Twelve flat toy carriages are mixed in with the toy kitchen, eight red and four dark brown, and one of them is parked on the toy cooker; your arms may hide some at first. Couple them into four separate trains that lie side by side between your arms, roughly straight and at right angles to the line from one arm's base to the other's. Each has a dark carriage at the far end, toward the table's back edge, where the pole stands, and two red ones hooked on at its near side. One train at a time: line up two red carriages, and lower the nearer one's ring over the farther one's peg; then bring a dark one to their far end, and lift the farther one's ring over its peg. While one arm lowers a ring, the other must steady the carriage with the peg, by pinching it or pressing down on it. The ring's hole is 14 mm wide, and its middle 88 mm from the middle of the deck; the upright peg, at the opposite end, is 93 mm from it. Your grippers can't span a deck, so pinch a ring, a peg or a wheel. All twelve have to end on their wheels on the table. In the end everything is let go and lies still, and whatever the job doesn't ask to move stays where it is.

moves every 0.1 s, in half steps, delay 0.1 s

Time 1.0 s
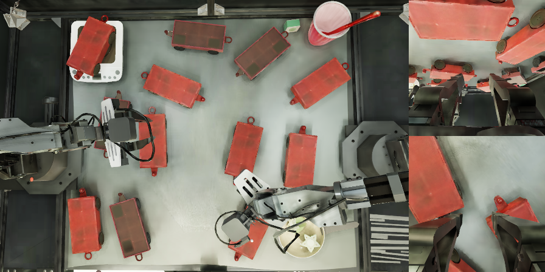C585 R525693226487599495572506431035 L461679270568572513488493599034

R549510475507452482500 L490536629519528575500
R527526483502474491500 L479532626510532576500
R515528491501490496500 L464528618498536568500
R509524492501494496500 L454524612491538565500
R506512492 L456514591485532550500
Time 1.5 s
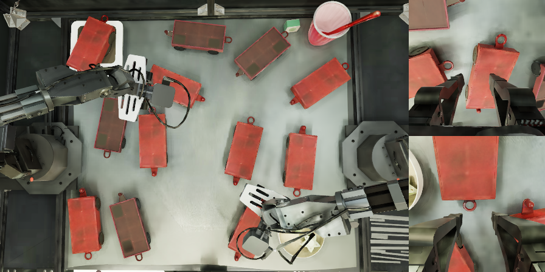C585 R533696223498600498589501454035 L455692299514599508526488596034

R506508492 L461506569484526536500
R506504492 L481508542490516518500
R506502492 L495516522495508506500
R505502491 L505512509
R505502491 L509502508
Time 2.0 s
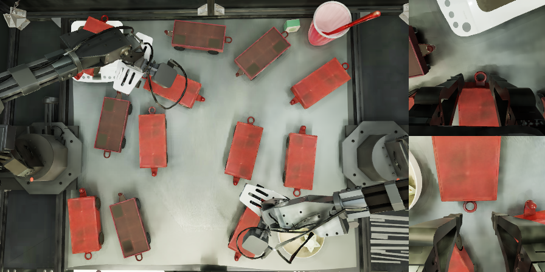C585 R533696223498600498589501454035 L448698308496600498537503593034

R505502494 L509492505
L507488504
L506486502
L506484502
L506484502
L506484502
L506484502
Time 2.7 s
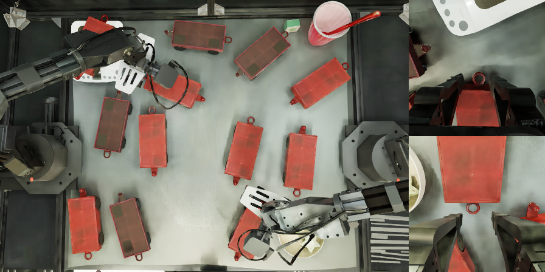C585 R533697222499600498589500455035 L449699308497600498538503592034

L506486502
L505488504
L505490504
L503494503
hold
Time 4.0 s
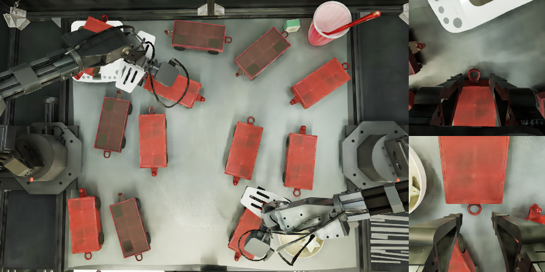C585 R534698222499600498590500456035 L450698310500600500538500592034

R500534497 L491534492
R500528500 L489528491496500505500
R498518499 L489522491
R500508500 L489522491496500505500
L489520491495500506500
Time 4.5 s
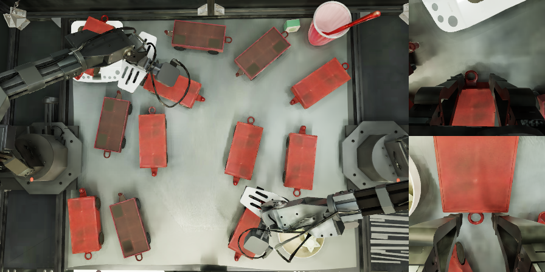C585 R534703221499600498590500456035 L451701310501600501538499592034

L488520490495500506500
L491516492
L494508495
L497504497
hold
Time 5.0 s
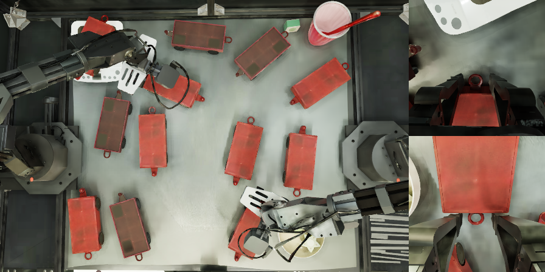C585 R534703221499600498590500456035 L450703309499600499538501592034

hold
hold
R500500500498500499465 L500500500500500500466
R500500500498500499465 L500500500500500500466
R500500500500500500480 L500500500500500500480
R500500500500500500481 L500500500500500500480
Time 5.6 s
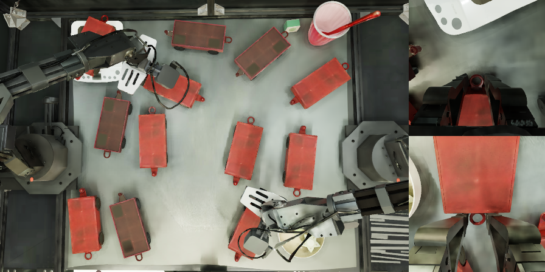C585 R534703221499600498589499455020 L450703309498600499538502592021

R499500502500500500481 L500500500500500500480
R499500502500500500481
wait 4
L500492500
L500482500
R500490500 L499450492500502500490
R500480500 L503418487501504498490
R484442513499494502490 L505398463505514494490
R465406523497490503490 L505396434505524494490
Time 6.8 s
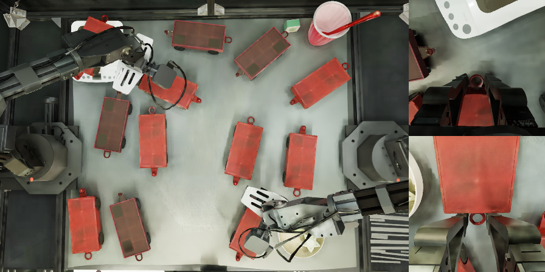C585 R535701222502600499590498457020 L447694306496600497540504592021

R426394555498484506490 L500424396502536494490
R400404581498478506490 L491456373503540497490
R383436603499474504490 L490476362503542497490
R379466615500474503490 L488482358503542497490
R381480619500474503490 L488486358500540497490
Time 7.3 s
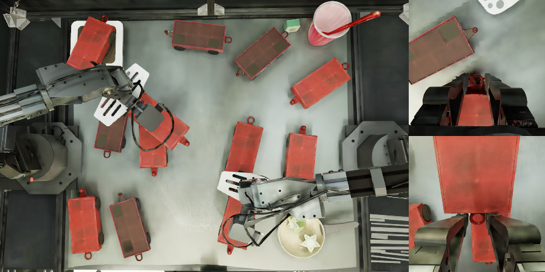C585 R516686240502600498597498477020 L445684280497600500565502576021

R383484619499474504490 L491488357500538497490
R386484613499478504490 L498488355500538497490
R388482607501480506490 L500488352500540500490
R396482591501486506490 L512488354500542500490
R402480577502488504490 L522488354498544499490
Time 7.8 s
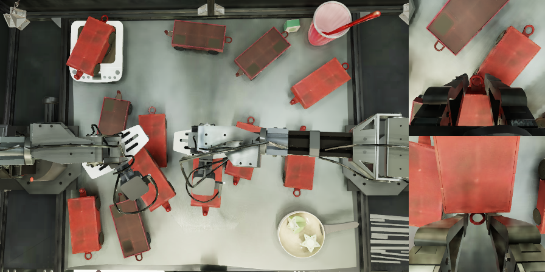C585 R492686264502600499600498495020 L444683249497600501585502552021

R420492556502492504490 L552484364500548497490
R437504541 L576482371500550497490
R458524525 L603484406500548497490
R473538514 L623484436498544496490
R484544507 L628486476498534496490
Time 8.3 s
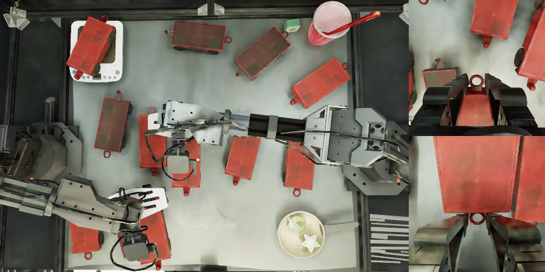C585 R481691272503600499600497499020 L457681226497600502598502520021

R491544505 L623488498498526499490
R496536505 L595510511498516499490
R499528504 L568532512500510497490
R501512506 L539552503498506496490
R501502506 L523562498
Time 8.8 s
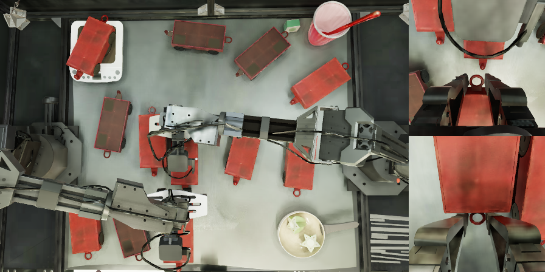C585 R480702272501600500600499499020 L477686227497600502600503503021

R499492504 L511558496
R499490504 L504554498
R501488506 L503532500
R501488506 L501518498
R501488506 L503506497
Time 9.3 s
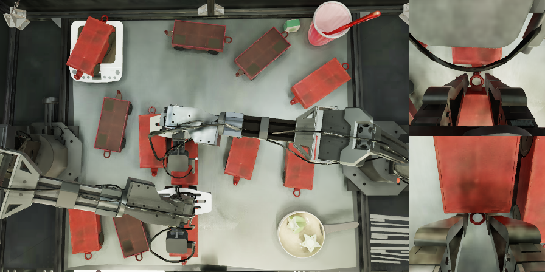C585 R480703272501600500600499499020 L478696227498600502600502502021

R501486506
R499488504
R499488504
R499488504
R499488502
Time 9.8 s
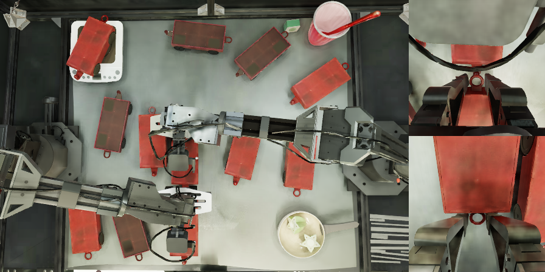C585 R480703273501600500600499499020 L478697226498600502600502502021

R497490500
R496490499
R496492499
R498494499
R498496499
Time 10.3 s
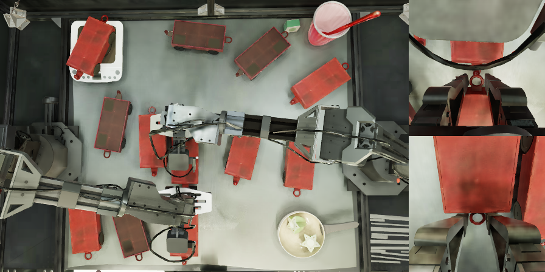C585 R480702273501600500600499499020 L478697226498600502600502502021

R498498499
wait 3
R498502499 L500502503
R498506499 L498506506
R500508500 L496512507
R498508499 L495514509
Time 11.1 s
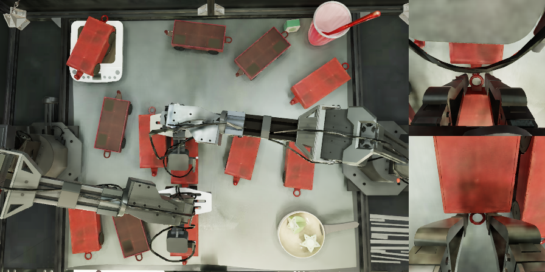C585 R480702273500600500600500499020 L478697226498600501600502502021

R500508500 L498514506
R501508498 L499514504
R501508498 L497514503
R501508498 L496518505
R503508500 L495518503
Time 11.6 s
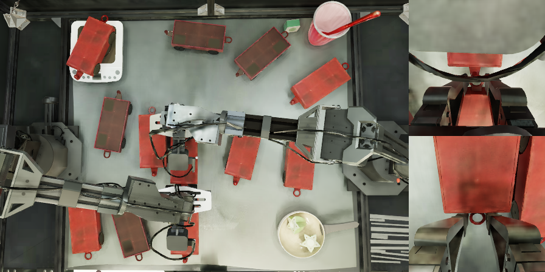C585 R479702273500600500600500499020 L478699227499600501600501503021

R503508500 L495518503
R503508500 L496518502
R503508500 L496520502
R503508500 L496520502
R501506498 L496520502
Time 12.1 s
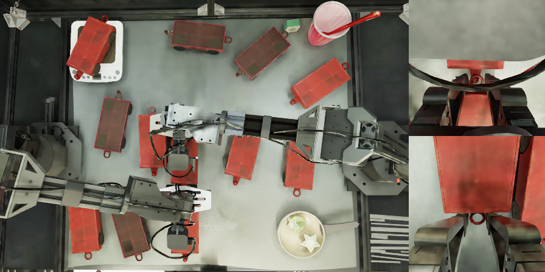C585 R480702273500600500600500499020 L478701227499600501600501503021

L496516502
L496512502
L496510502
L496510502
L496508502
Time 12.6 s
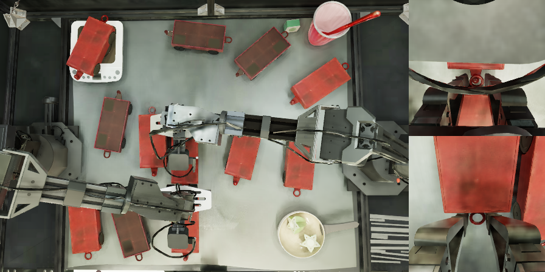C585 R480703273500600500600500499020 L478702227499600501600501503021

L496506502
hold
hold
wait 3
L499500502500500500514
L500500500500500500514
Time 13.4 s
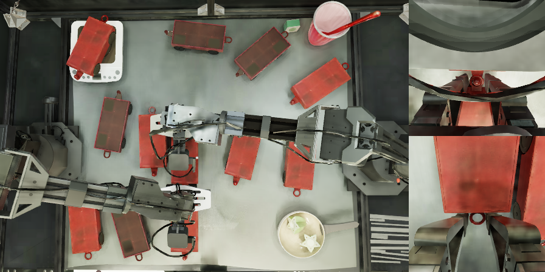C585 R480703273500600500600500499020 L478703227498600501600502502021

L500500500500500500511
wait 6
L500488500
L500478500
L498450499
L501422496
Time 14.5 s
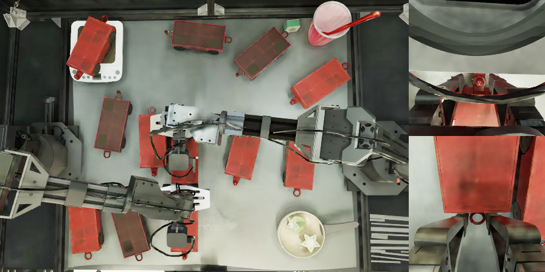C585 R480703273500600500600500499020 L476702228495600502600505503033

L481424492499486494500
L457442486499476494500
L413464486501458496500
L380476489501446498500
L366480509503432500500
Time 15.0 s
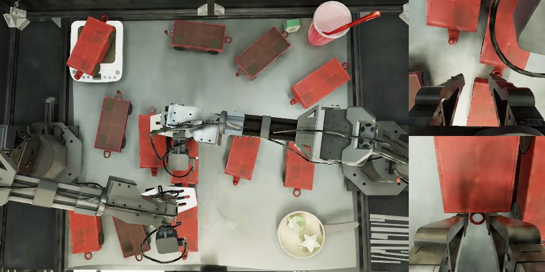C585 R480703273500600500600500499020 L463693227495600502596504528033

L362484529502420501500
L372484558502408501500
L382488577502402504500
L406490601501390506500
L423492615499384507500
